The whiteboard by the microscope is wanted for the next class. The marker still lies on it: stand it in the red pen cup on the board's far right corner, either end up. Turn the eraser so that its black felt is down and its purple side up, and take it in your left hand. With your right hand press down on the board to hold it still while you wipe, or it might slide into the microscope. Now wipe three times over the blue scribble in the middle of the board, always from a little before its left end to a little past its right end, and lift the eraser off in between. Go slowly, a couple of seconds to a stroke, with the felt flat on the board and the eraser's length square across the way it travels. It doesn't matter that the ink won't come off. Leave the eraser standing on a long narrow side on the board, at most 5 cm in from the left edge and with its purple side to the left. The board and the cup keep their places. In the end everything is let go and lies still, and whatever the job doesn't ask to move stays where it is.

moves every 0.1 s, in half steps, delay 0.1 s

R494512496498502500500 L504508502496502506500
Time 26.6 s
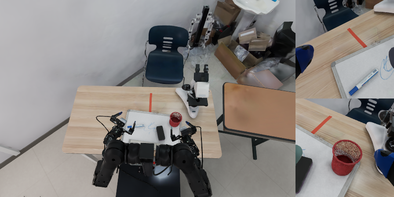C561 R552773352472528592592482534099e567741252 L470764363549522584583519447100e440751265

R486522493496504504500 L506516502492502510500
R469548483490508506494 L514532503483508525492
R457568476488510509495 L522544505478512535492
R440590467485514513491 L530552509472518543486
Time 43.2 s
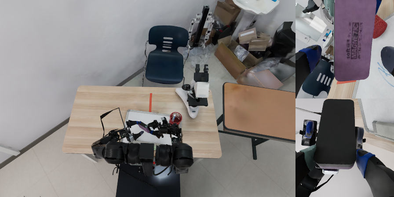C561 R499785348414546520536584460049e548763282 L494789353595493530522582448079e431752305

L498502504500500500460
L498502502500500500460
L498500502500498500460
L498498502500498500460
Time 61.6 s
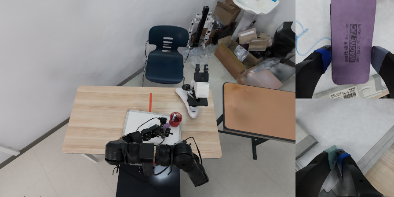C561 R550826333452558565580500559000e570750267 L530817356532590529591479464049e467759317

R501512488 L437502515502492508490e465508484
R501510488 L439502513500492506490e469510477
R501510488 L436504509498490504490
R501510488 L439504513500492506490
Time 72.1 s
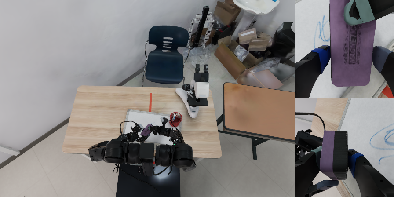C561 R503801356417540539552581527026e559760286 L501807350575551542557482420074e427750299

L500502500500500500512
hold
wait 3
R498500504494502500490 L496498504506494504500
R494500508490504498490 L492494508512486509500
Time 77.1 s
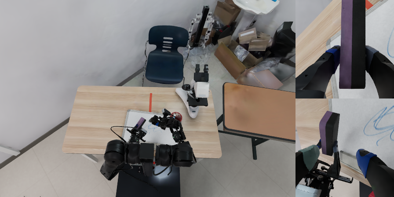C561 R511787360438570536574567497052e563758289 L483803362516539591578551464026e446759276

R568468463557478473500 L433512515464468462490e498496490
R566470461555478473500 L433508515466470464490e500498494
R562472461551478474500 L435510513466470466490
R558474465545480476500 L447512512471474469490
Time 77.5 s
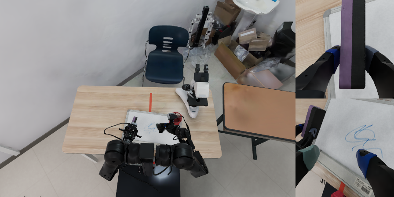C561 R524781354443562554582546533052e573750274 L470807363511559580595517474026e446759275

R553476468539482480500 L453514514477478475490
R539484474529488485500 L467520514485486483490
R529490481519492487500 L474528509490490490490
R516494489510496494500 L484532503492496496490
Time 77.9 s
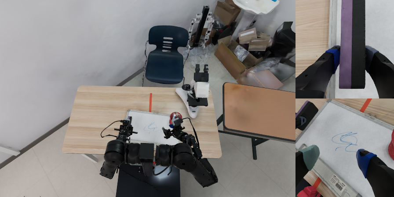C561 R532777349444555562582528549052e578742265 L464812365512567573599500484026e446759277

R508496496 L490528502
L496520502
L498514502
L500504504
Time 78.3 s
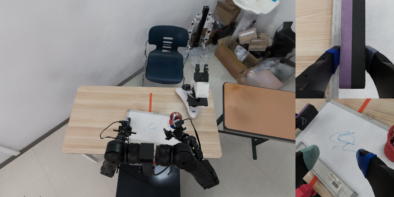C561 R533777348445555562583527550052e579740263 L462816365511569572599500485026e446760278

hold
hold
hold
hold
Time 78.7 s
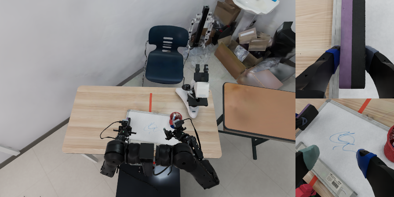C561 R533777348445555562582526550052e579740263 L462816365511569572599500485026e446760278

hold
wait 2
L500508500
L498514500
L498522500498500502490
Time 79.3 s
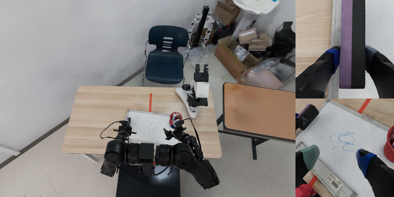C561 R533777348445555562582526550052e579740263 L462817365512569572599499485026e447760279

L498526502498500504490
L498522502
L498518500
L498512500
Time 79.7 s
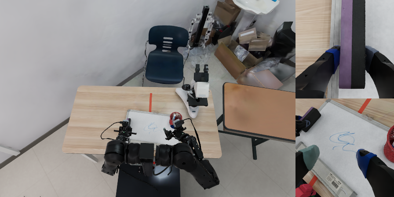C561 R533777348445555562582526550052e579740263 L462821366510569572599501485026e448761281

L500512498
L498510496
L498508494
L498510492
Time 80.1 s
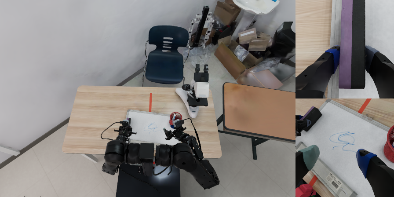C561 R533777348445555562582526550052e579740263 L462821367511568573599501485027e448761281

L498510492
L498508492
L498508492
L498508492
L498508494
L498506496
L500504496
L500504494498500500530
L498506494498500500530
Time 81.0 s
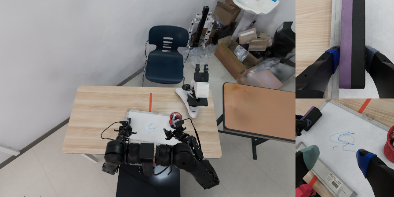C561 R533777348445555562582526550052e579740263 L462822367511568572599501485031e448761282

L500502498500500500524
L502492506504500500506
L502492506
L500494504
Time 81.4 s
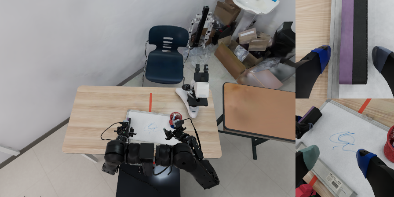C561 R533777348445555562582526550052e579740263 L461823365510570571599501485055e448761281

L500496504
L500490500
L498484496
L495468488
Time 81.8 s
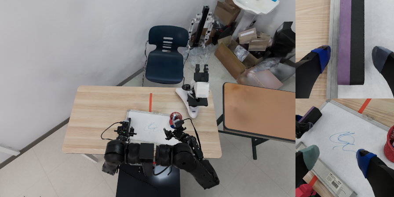C561 R533777348445555562582526550052e579740263 L463821365512569572599500484055e447761280

L493454482
L489430478504502500500
L487416477506506498500
L487404475512512497500
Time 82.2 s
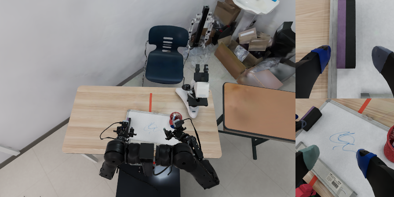C561 R533777348445555562582526550052e579740263 L462809361514568572598499482055e443757273

L489398476516516497500
L491402476514516497500
L491408478514516497500
L493436484512512497500
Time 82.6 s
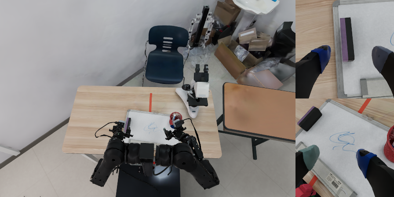C561 R533777348445555562582526550052e579740263 L460790356523560577596499471055e436749265

L494460490508508498500
L496482496
L498492500
hold
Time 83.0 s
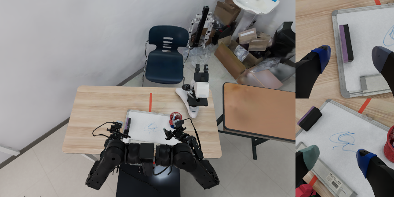C561 R533777348445555562582526550052e579740263 L460785355526557578595499468055e433745262

hold
hold
hold
hold
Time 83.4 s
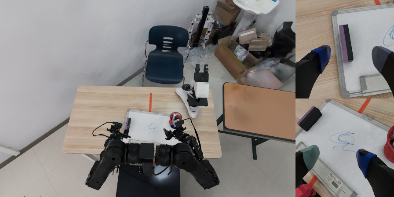C561 R533777348445555562582526550052e579740263 L460785355527557578595499468055e433745262

hold
hold
hold
hold
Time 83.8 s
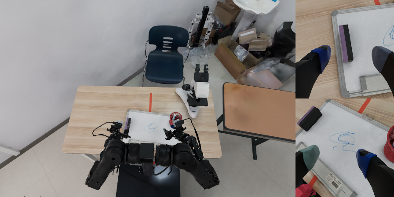C561 R533777348445555562582526550052e579740263 L460785355527557578595499468055e433745262

hold
hold
hold
hold
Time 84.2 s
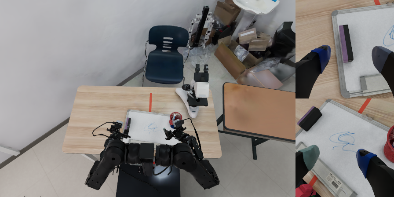C561 R533777348445555562582526550052e579740263 L460785355527557578595499468055e433745262

done
